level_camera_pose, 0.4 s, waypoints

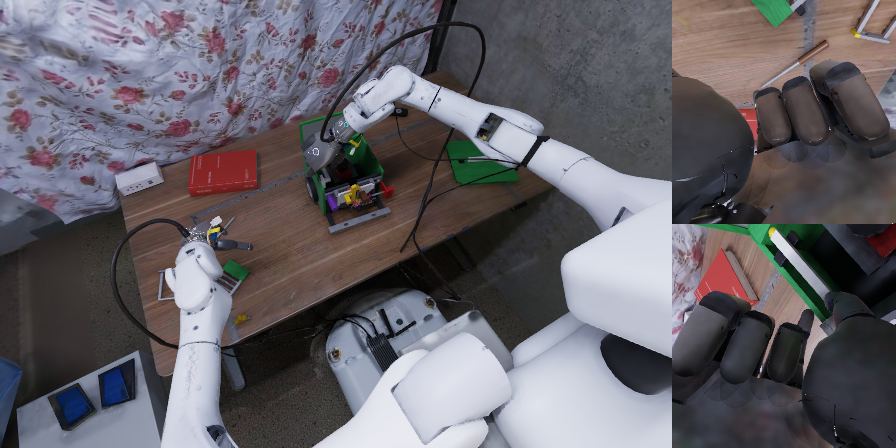R -41 776 659, -3 83 56, 97 -11 22, 18, tips -60 -148 230, -60 -174 228, -25 -142 141, -5 -144 132, 11 -151 128. L -278 802 409, 30 95 4, -83 24 51, 91, tips -83 113 215, -89 222 218, -35 149 126, -22 154 116, -3 163 109. Camera 963, 0 86 51, 100 0 0
R490694415497583556597489522018t500500500i500500500m500500500r500500500l500500500 L431701352530595504417524551091t500500500i500500500m500500500r500500500l500500500

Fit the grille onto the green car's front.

R490694415497583556597489523021 L410730329516596522414503551093
